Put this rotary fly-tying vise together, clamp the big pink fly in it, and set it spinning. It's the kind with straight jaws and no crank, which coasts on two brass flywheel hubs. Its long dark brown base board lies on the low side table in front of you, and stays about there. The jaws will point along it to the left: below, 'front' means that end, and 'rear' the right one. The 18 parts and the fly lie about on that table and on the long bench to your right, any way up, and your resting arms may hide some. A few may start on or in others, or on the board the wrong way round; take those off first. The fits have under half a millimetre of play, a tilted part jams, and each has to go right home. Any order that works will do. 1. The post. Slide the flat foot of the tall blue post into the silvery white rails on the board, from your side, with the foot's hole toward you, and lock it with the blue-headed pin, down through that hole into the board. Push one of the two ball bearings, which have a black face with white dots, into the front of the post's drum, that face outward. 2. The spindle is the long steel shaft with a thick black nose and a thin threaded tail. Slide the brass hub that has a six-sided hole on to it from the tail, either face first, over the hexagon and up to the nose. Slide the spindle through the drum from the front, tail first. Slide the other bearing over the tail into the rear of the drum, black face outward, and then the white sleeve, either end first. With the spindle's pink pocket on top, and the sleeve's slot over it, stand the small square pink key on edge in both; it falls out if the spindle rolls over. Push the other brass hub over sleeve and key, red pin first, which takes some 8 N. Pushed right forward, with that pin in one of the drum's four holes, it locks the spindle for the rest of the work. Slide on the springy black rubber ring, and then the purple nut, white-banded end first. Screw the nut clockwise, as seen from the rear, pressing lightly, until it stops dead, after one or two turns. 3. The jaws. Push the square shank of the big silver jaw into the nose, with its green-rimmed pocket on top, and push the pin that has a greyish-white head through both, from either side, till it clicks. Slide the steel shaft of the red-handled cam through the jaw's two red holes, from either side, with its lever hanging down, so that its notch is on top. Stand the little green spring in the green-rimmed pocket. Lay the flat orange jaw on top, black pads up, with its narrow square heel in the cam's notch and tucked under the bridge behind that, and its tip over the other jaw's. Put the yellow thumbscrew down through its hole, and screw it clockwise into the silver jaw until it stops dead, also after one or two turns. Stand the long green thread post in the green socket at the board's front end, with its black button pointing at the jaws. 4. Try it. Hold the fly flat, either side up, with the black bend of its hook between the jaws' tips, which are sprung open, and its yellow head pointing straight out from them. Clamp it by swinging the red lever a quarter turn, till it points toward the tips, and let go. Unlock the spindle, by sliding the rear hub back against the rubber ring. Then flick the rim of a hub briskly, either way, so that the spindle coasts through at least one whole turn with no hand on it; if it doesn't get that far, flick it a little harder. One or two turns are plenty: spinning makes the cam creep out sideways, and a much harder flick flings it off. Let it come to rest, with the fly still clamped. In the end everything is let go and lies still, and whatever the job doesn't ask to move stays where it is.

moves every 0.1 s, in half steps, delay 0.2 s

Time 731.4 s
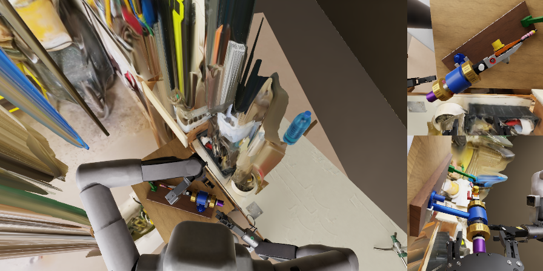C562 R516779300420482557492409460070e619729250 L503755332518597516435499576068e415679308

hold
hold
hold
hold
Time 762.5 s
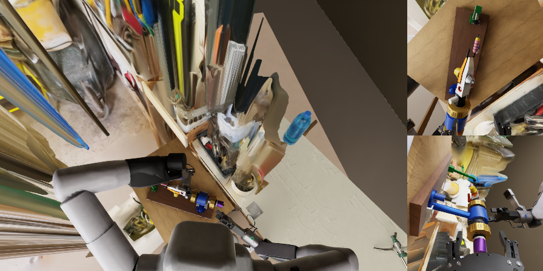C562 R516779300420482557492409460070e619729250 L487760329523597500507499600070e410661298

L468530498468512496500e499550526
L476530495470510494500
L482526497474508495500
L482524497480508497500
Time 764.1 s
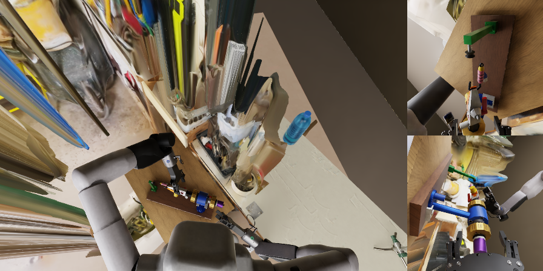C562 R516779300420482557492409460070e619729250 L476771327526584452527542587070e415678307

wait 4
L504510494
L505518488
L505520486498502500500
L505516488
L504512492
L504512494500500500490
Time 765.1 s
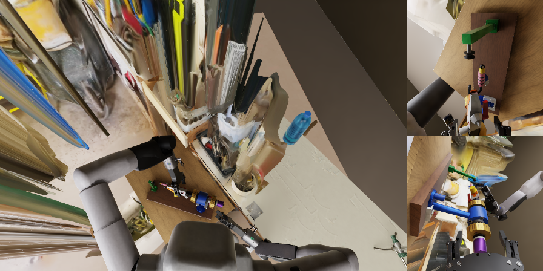C562 R516779300420482557492409460070e619729250 L477774325526583451528542586070e415679308

L504512492500502500490
L503514490500502500493
L506512492
L504506494500500498468
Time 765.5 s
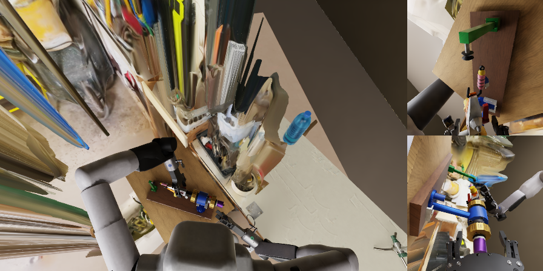C562 R516779300420482557492409460070e619729250 L477777324525583451528542586061e415680308

L502502496500500498468
L500500498498500500479
L502500498500500500487
L502500498500500500487
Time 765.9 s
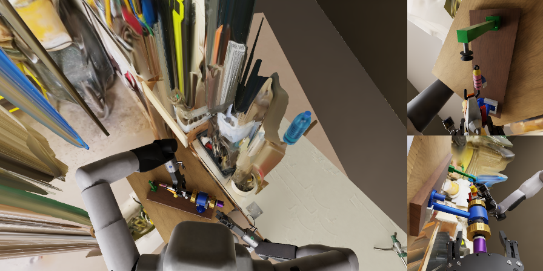C562 R516779300420482557492409460070e619729250 L477778323525583451529542586042e415681308

L502500498500500500487
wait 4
L500500500500500500521
L500500500500500500521
L500500500500500500516
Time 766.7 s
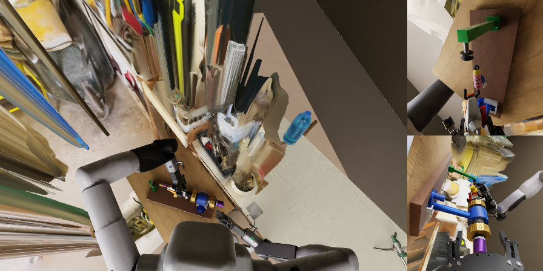C562 R516779300420482557492409460070e619729250 L477778323525583451529542586044e416681308

hold
hold
hold
hold
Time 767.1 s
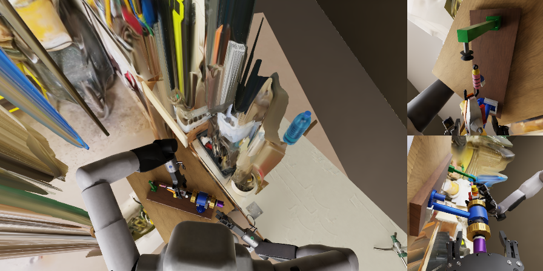C562 R516779300420482557492409460070e619729250 L478778323525583451529542586061e416681308

L495480512
L489460523
L497444522496488500500
L506440510490478503500
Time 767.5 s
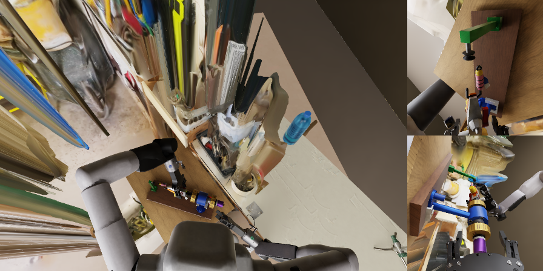C562 R516779300420482557492409460070e619729250 L477776324525583450529543586062e415680308

L514448495486472505500
L521458485486468507500
L523466475484468507500
L523466475484468507500
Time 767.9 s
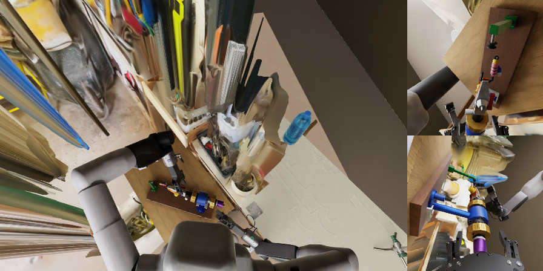C562 R516779300420482557492409460070e619729250 L479766324531580448513551585062e414676307

L521470475484468507460
L519472475484468505460
L515480475484468505460
L513484475484468507470
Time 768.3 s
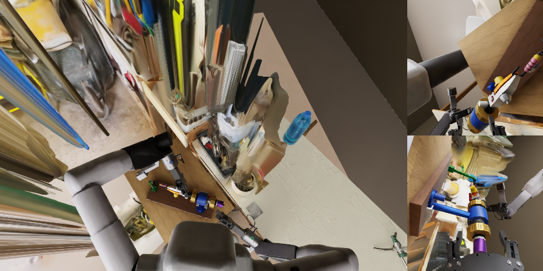C562 R516779300420482557492409460070e619729250 L483760318539575447490561578040e410675304

L511490473484470507482
L509496474484470505500
L505502472484468505500
L501506472482468505500
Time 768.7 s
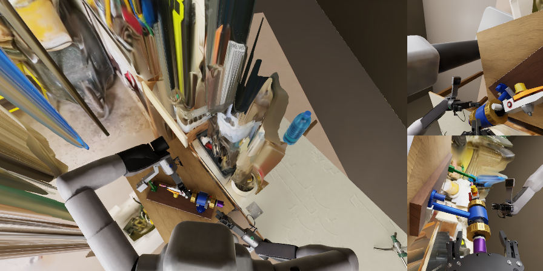C562 R516779300420482557492409460070e619729250 L486758313547571448469568566000e404676300

L499512472482468505500e475496475
L495516474482468507500e479490475
L489520475484468509500
L491522476484468507500
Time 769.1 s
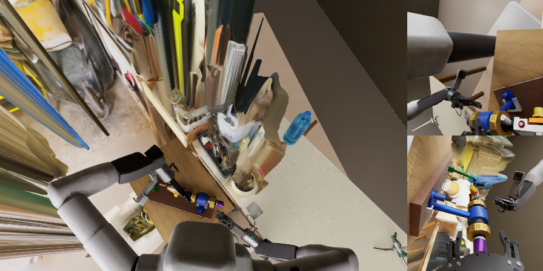C562 R516779300420482557492409460070e619729250 L487760308556567452453574547000e398678296

L493524476482468507500
L493524478482468507500
L493524478484468507500e462528462
L495522480484468507500e458538458
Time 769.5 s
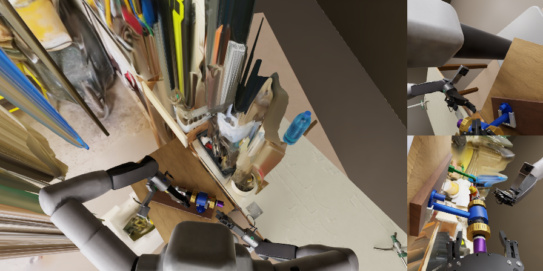C562 R516779300420482557492409460070e619729250 L486764303563565458440576525000e393678291

L499520480482466505500
L499522482482466505500
L497524482482468507500
L497524484484468507500e470538455
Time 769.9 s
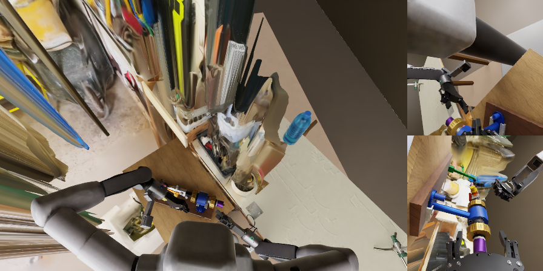C562 R516779300420482557492409460070e619729250 L485769299569564466432574501000e387683284

L499524486484468507500e465546450
L501522488482466505500
L501524488482466505500
L501524488482466505500
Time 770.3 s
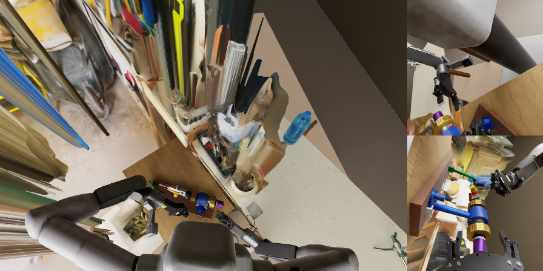C562 R516779300420482557492409460070e619729250 L485775296572564475431568476000e382688276

L499524488482470505500e482532459
L499520490486476505500e484534461
L502514494490478503500
L502506494494488502500
